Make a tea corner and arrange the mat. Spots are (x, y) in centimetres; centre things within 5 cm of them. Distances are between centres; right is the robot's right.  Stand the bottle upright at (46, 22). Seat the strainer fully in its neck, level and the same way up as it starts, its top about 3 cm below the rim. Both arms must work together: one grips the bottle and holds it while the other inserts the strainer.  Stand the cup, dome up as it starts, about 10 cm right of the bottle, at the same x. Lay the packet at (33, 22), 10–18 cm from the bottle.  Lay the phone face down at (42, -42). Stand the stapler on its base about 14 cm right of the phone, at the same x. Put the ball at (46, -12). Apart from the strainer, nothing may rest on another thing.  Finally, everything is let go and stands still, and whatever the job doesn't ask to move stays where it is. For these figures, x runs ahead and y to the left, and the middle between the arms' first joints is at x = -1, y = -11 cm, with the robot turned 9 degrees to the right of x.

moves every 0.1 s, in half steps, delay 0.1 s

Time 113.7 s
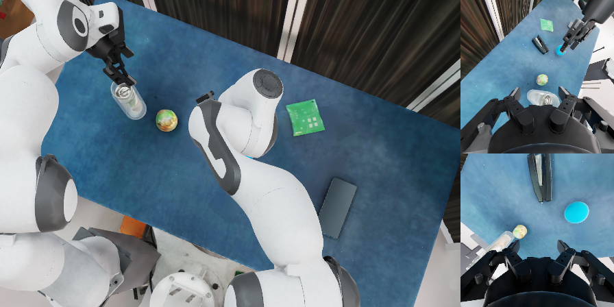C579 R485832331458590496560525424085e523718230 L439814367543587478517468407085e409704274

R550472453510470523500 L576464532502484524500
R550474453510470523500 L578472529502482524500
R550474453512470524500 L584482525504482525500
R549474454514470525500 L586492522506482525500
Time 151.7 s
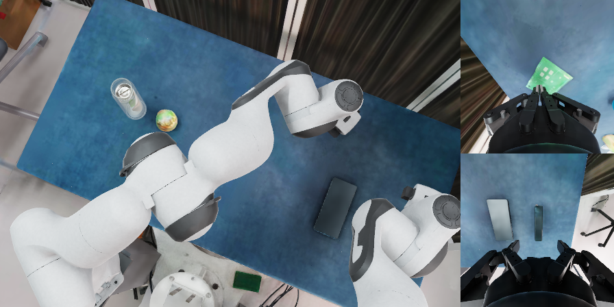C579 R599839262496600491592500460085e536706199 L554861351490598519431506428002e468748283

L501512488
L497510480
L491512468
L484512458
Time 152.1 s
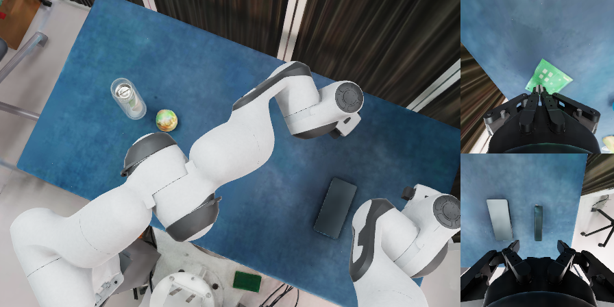C579 R599839262496600491592500460085e536706199 L554862350489598518431505428002e469748283

L479512452
L477506448
L472502447
L466504445504496501499
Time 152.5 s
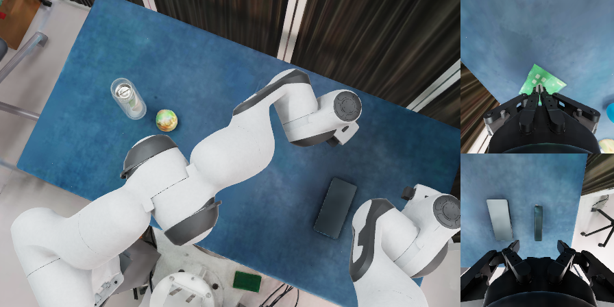C579 R599839262496600491592500460085e536706199 L552864344489598517430505428002e468746281

L465506444506498502499
L462508447505498504499
L461512446505496504499
L462512447506496505499
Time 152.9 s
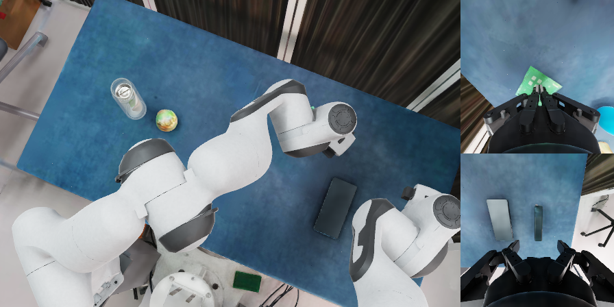C579 R599839262496600491592500460085e536706199 L550864336490598517430506429002e467741278

L462514447506496505499
L464516445506498505499
L463514442506498505499
L462516444506496505499
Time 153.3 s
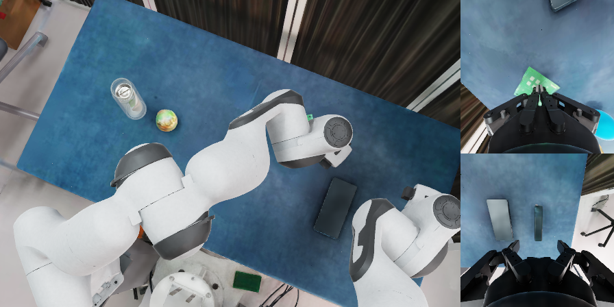C579 R599839262496600491592500460085e536706199 L548864330491598518430507429002e466737274

L463516442506496505499
L463514442505496504499
L463516442505496504499
L462516444505496504499
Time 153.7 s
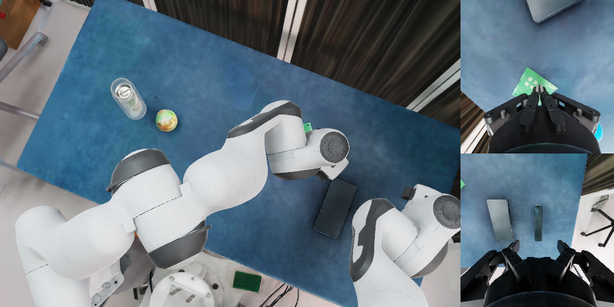C579 R599839262496600491592500460085e536706199 L545864322491598519430507429002e465733271

L464518445505498504499
L464518445505498504499
L464516445505496504499
L465516444503496502499
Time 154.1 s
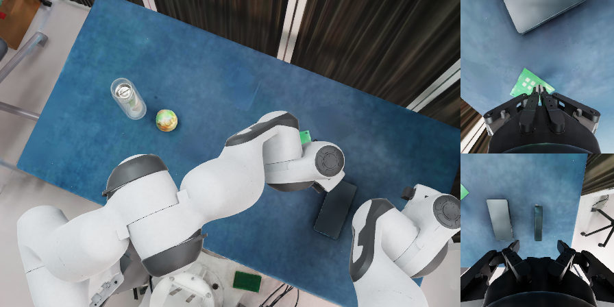C579 R599839262496600491592500460085e536706199 L543864315491598519430508429002e463730268

L465516444
L464516445
L464518448502498501499
L465514446500498500499
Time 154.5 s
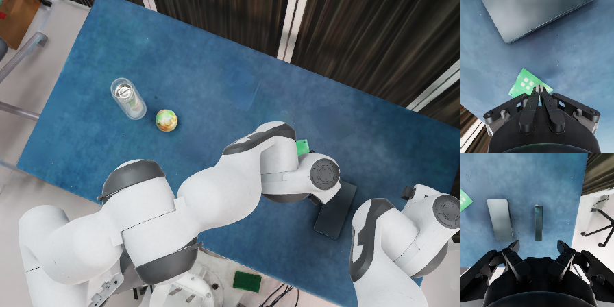C579 R599839262496600491592500460085e536706199 L540864307492598519430508429002e462727265

L464512448497496500499
L461514448496496499499
L460514450493496500499
L457518450491496498499
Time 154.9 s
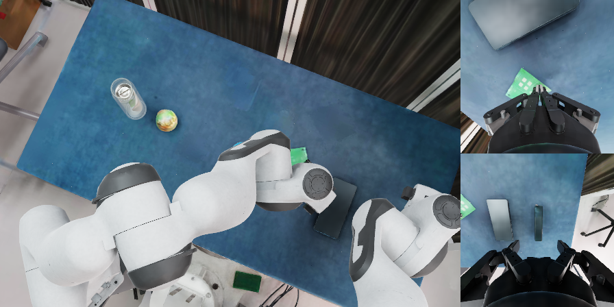C579 R599839262496600491592500460085e536706199 L537864301494598517430508429002e459724263

L453516452488494499499
L449516454487494498499
L444520458484496498499
L442518461484498498499
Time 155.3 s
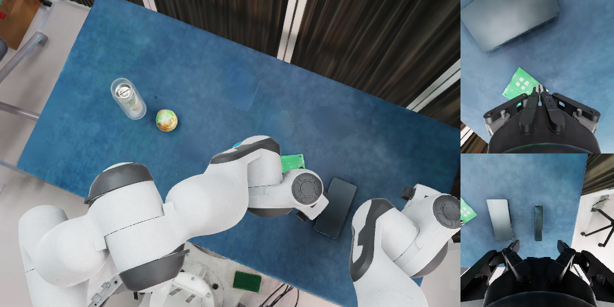C579 R599839262496600491592500460085e536706199 L533864296497599513431507428002e456721263

L435522466484498498499
L430516470481498498499
L426516475481500498499
L423518480483500500499
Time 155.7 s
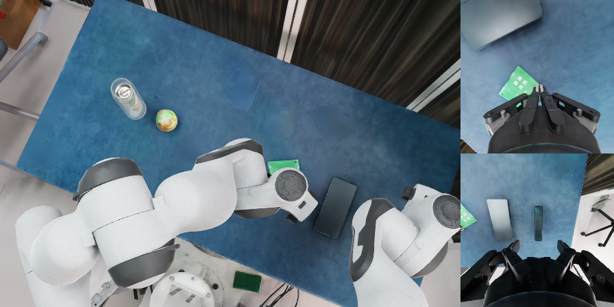C579 R599839262496600491592500460085e536706199 L527865292501600505432504427002e452718265

L424518485483500500499
L424518488484500501499
L440520490488500503499
L442522491489500502499
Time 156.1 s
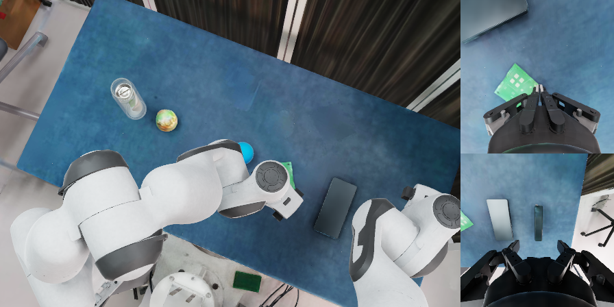C579 R599839262496600491592500460085e536706199 L520865291504600498432501427002e447716268

L447520490489500502499
L447520490490500503499
L453520492492500504499
L456520492492500504499
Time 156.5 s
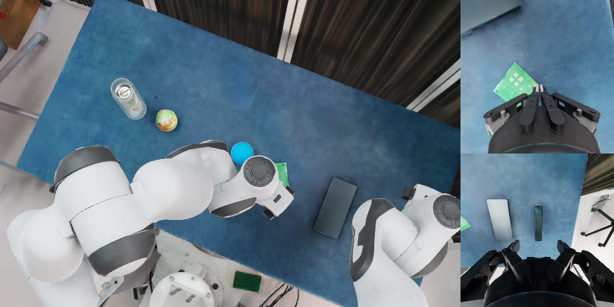C579 R599839262496600491592500460085e536706199 L516865291505600495431500427002e445714270

L459520492492500504499
L459522492492500504499
L459520492492500504499
L457522490492500504499
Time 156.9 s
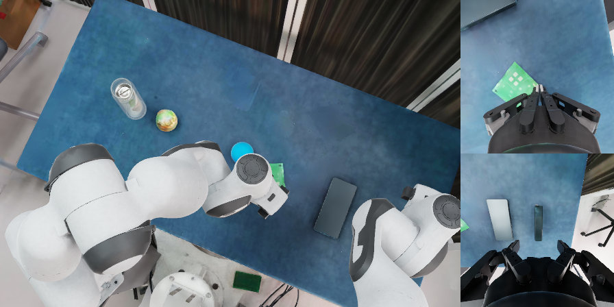C579 R599839262496600491592500460085e536706199 L513865291506600494431500428002e443713270

L462520491494498505499
L468520493494498505499
L473522492495498506499
L476522492495500506499
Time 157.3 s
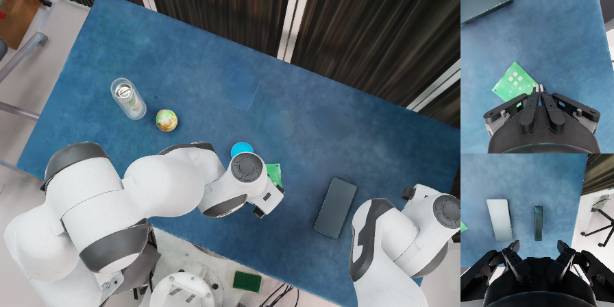C579 R599839262496600491592500460085e536706199 L511865291507600493431499427002e442713271

L479522492495500506499
L500500500500500500499
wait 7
L509482504
L516466509503500502499
L542468524505500506499
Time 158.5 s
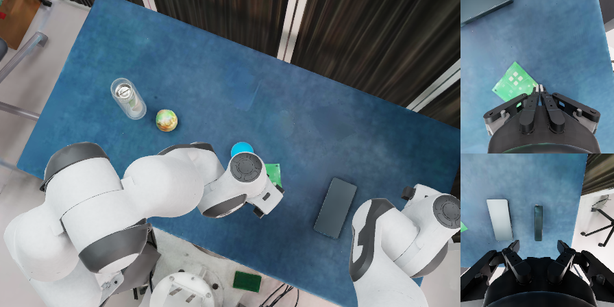C579 R599839262496600491592500460085e536706199 L511864291507599493431500427002e442713270

L565474536510500510499
L560488533507498510499
L568500539509498512499
L575514544509496514499
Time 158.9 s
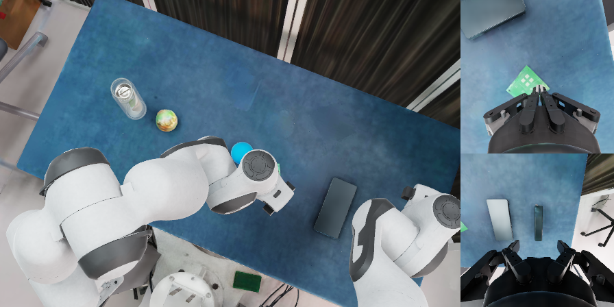C579 R599839262496600491592500460085e536706199 L519859294506600497430502428002e443713268

L560524540509496514499
L549534534506496512499
L537540528506496509499
L523544522506496509499
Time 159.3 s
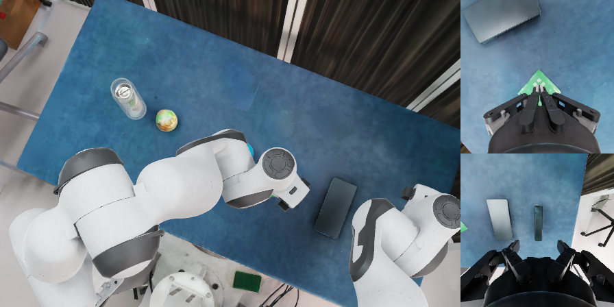C579 R599839262496600491592500460085e536706199 L526861297503600499430501428002e448716269

L514544521504496508499
L509538514504496508499
L506530512504496505499
L497524508504498505499
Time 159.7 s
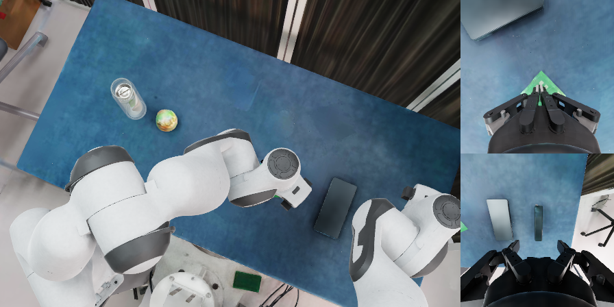C579 R599839262496600491592500460085e536706199 L526865298501600499431500428002e451719270

L488520503
L474522495503498502499
L460522487
L444522481500496503499
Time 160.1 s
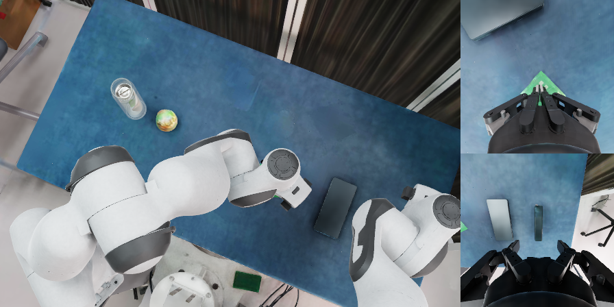C579 R599839262496600491592500460085e536706199 L526865298502600500431501428002e450718270

L432522474
L423522470496496505499
L421522468496496505499
L420520467494496505499
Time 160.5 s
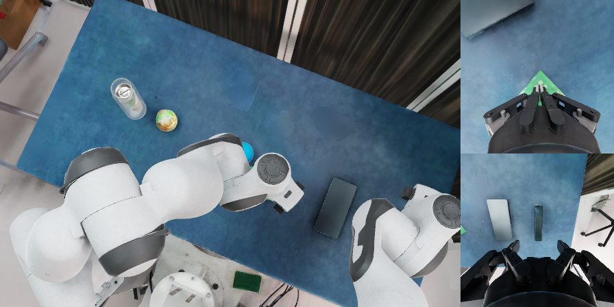C579 R599839262496600491592500460085e536706199 L520865295503600500431502428002e448716269

L421518466492496504499
L421518466490498503499
L421518468489498502499
L420522473487500500499
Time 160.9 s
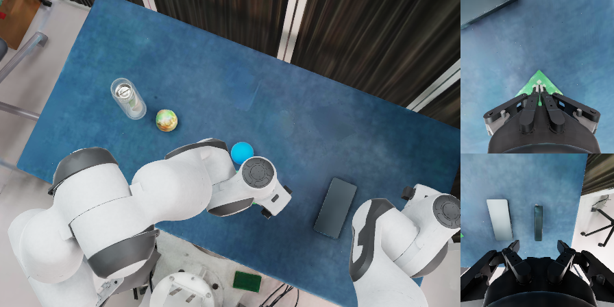C579 R599839262496600491592500460085e536706199 L513865292504600498431501427002e444713269

L421522476487500500499
L419524482486500499499
L418524483484500501499
L417522488484500501499
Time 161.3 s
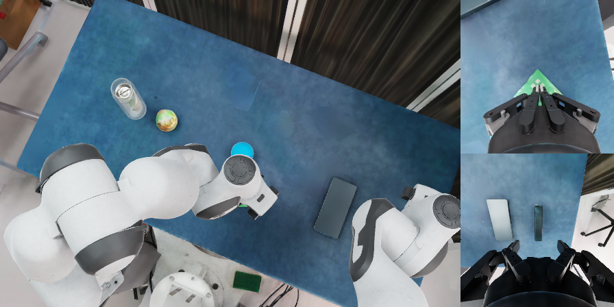C579 R599839262496600491592500460085e536706199 L506864290508599493432500427002e439711271

L417524490484500501499
L419522494484500501499
L420520497484500501499
L423520500486500499499
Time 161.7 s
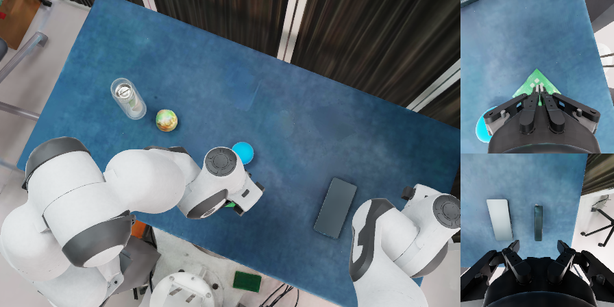C579 R599839262496600491592500460085e536706199 L498864291510599487431498427002e434710273

L426518502486500499499
L422520501484502498499e461502538
L412522507482502497499e456502545
L413520512486500499499
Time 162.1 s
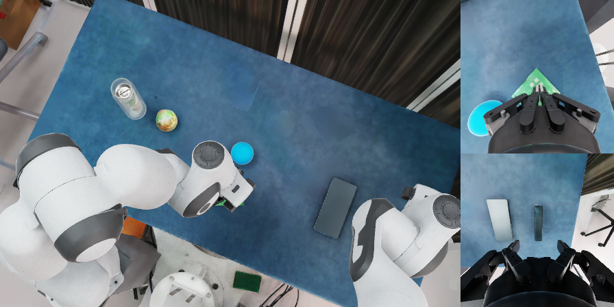C579 R599839262496600491592500460085e536706199 L493864293513598484431497428002e431709275

L422518507486500499499e463502532
L421518506486500499499
L424516508487500500499e460500527
L421514506486502499499e457498528
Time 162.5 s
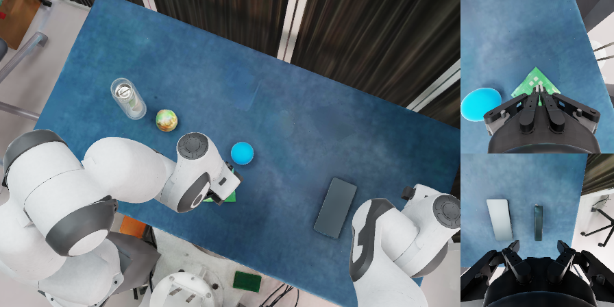C579 R599839262496600491592500460085e536706199 L487864296515597482431497428002e426708277

L425514506487500500499
L430512503487500500499
L436512499489500502499
L437510498489500502499e471498508
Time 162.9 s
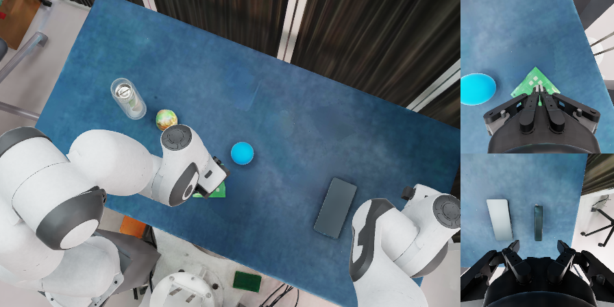C579 R599839262496600491592500460085e536706199 L481864298516597481431497428002e422708278

L429510502487500500499
L430512503489500502499
L437516500490500500499
L442518497490500500499
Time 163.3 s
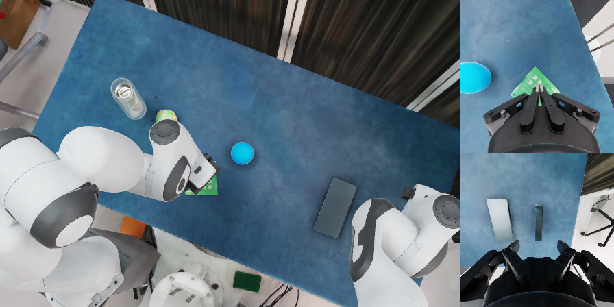C579 R599839262496600491592500460085e536706199 L474864301517596479431497428002e419707279

L441512498490500500499
L437510500489500502499
L432508501489500502499e478496499
L425508504489500502499
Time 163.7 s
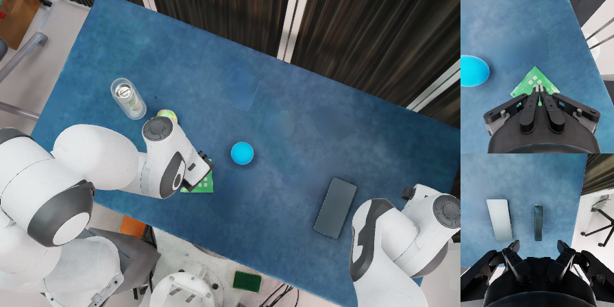C579 R599839262496600491592500460085e536706199 L471864302518596478431497428002e417707279

L426504505489500502499e476494495
L429504504489500502499
L436504502489500502499e481494496
L436504502489500502499
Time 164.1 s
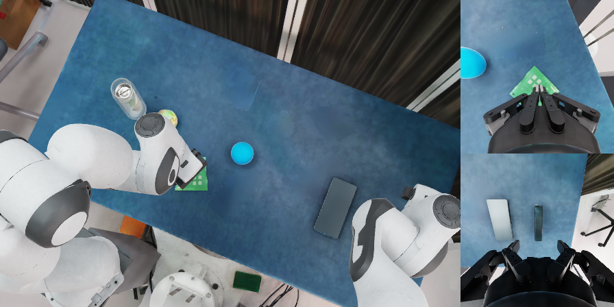C579 R599839262496600491592500460085e536706199 L466864304518596477430496428002e416706278

L446508502490498500499
L460508497492498501499
L465506496493500500499
L467506498493500500499
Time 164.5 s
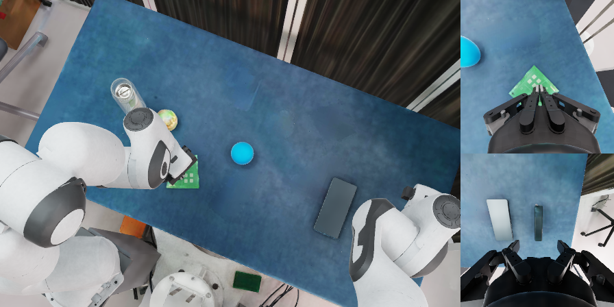C579 R599839262496600491592500460085e536706199 L461864305518595476431495428002e414706277

L467506498493500500499
L471506496492500501499
L476508495493500502499
L480506493494500501499
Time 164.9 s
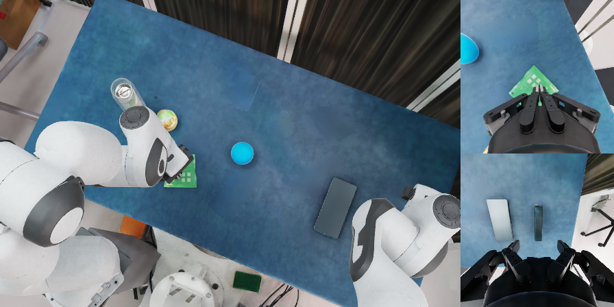C579 R599839262496600491592500460085e536706199 L459864306518595475431495428002e414706277

L482508491494500501499
L500500500500500500499
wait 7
L502480501
L504460501
L513462502
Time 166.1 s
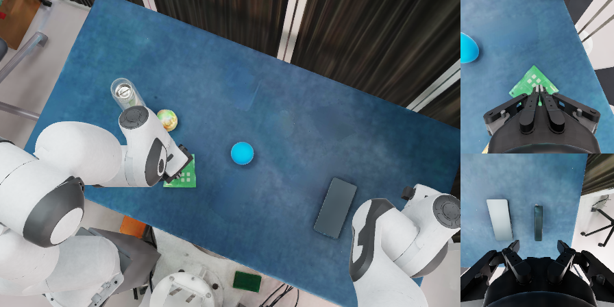C579 R599839262496600491592500460085e536706199 L459863306519595475431495428002e414705276

L522468504498500499499
L528480506
L533490502495498496499
L533502502495498496499
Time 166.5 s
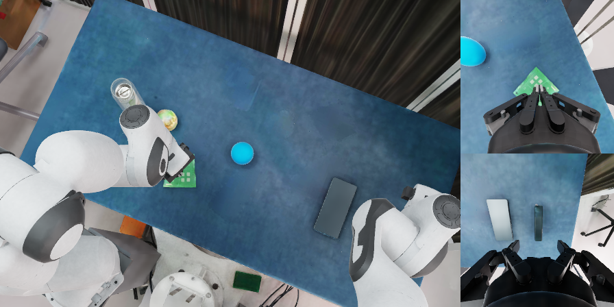C579 R599839262496600491592500460085e536706199 L461860306519595477430496428002e415704272

L533510502495498496499
L530520503495496496499
L529528504495496496499
L524528505495496496499
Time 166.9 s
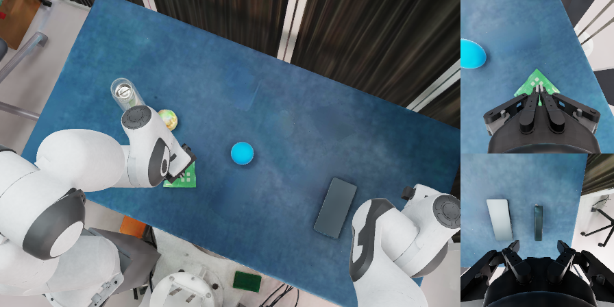C579 R599839262496600491592500460085e536706199 L462862306519595476430496429002e414705274

L520524507495496496499
L513520510
L506516512
L496514515
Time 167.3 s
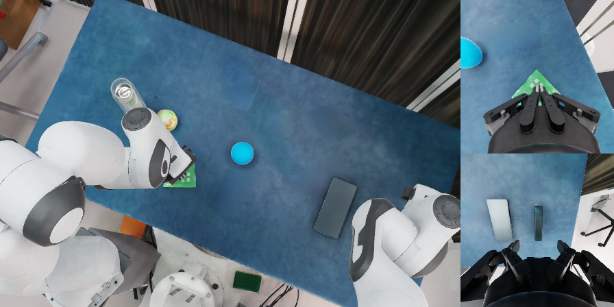C579 R599839262496600491592500460085e536706199 L462864305520595475431496428002e414706278

L487514518
L477514518
L468514519
L460512520
L454512518
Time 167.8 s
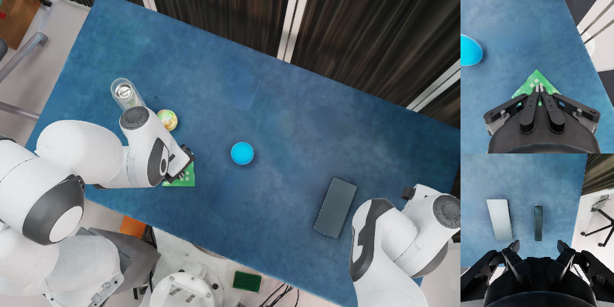C579 R599839262496600491592500460085e536706199 L460864307521595476431497428002e413706278

L449510514e484504511
L441510516496500499499
L439508512494500498499
L441508506493500500499
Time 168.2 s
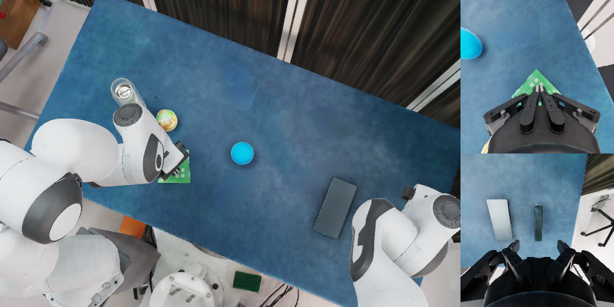C579 R599839262496600491592500460085e536706199 L457864309521595477431498428002e412706278

L438508503493500500499e481500506
L431508506493500500499
L435506504494500498499
L443508500494500498499
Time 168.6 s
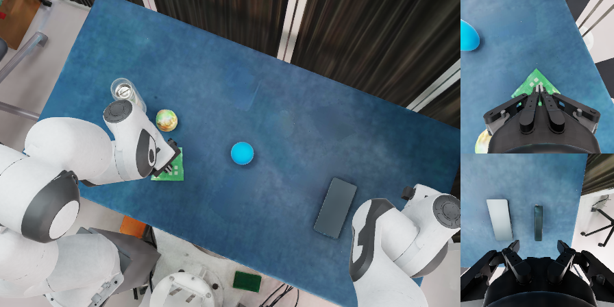C579 R599839262496600491592500460085e536706199 L451864311522595476431498428002e411705277

L448506499494500498499
L450506500494500498499
L452504501494500498499
L450504503494500498499
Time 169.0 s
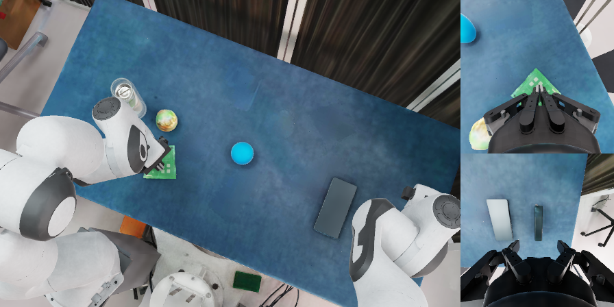C579 R599839262496600491592500460085e536706199 L446864312523594476431498428002e409705277

L450504503
L453506502
L455506504
L455508504496500499499
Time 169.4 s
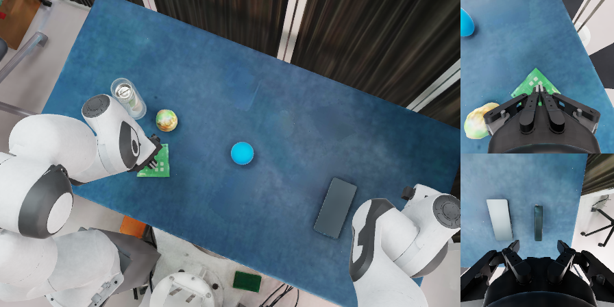C579 R599839262496600491592500460085e536706199 L441864314524594476432498427002e407705277

L452506504
L451506506497502498499
L448506506
L450506507497502498499
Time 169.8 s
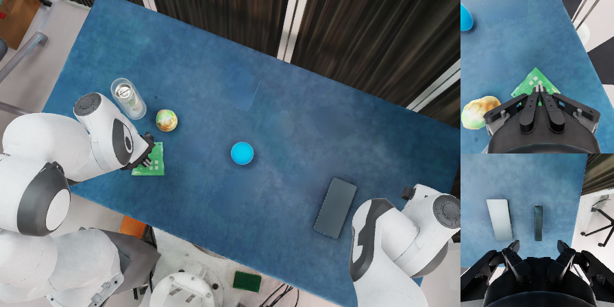C579 R599839262496600491592500460085e536706199 L436864315525594476432499427002e406705277

L451506506497502498499
L452504507498502496499
L452504507
L451502508500500497499
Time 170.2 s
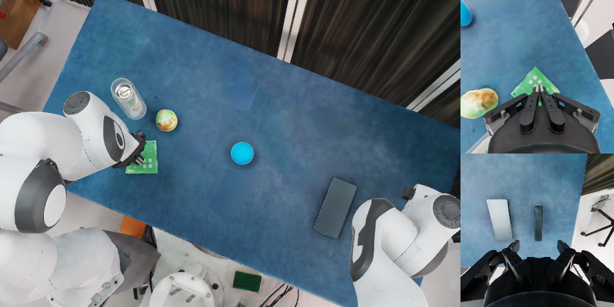C579 R599839262496600491592500460085e536706199 L431864317526594477432501427002e404705277

L453500510
L456502509
L457506508500502497499
L458506509
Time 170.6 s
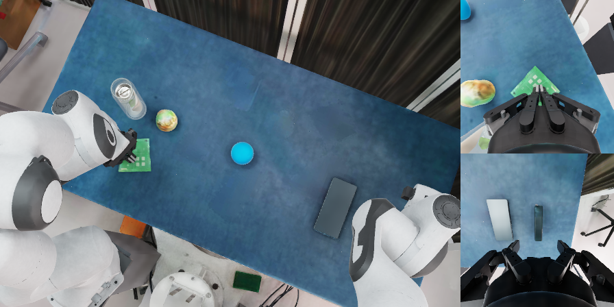C579 R599839262496600491592500460085e536706199 L426864318527594478433502426002e402705277

L458506509500502497499
L457508510501502496499
L456506512
L455508514
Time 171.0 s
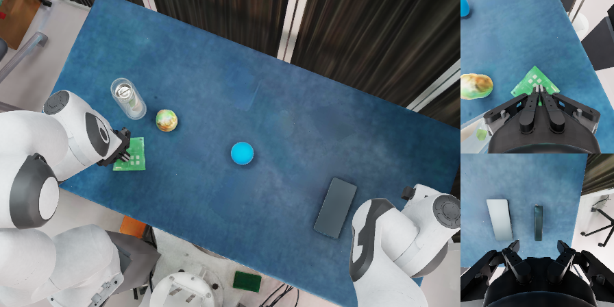C579 R599839262496600491592500460085e536706199 L422864319529594479433504426002e401705276

L455504516501502498499
L455506516502502497499e483506512
L465504514
L468504513
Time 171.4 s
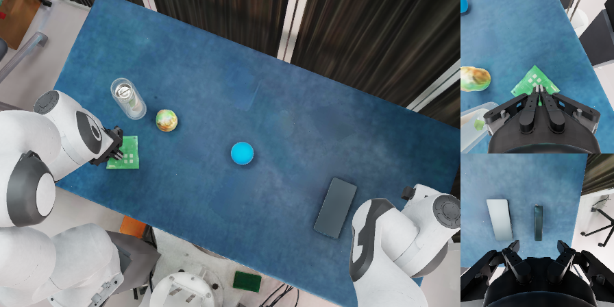C579 R599839262496600491592500460085e536706199 L416864320529594481433506426002e400705276

L475504514
L478504513
L478504513
L478508513500502497499
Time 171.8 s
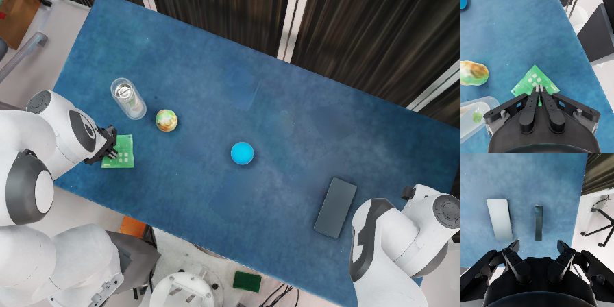C579 R599839262496600491592500460085e536706199 L413864321529594482433507426002e399705276

L476508515
L480510513
L485510514
L489510512
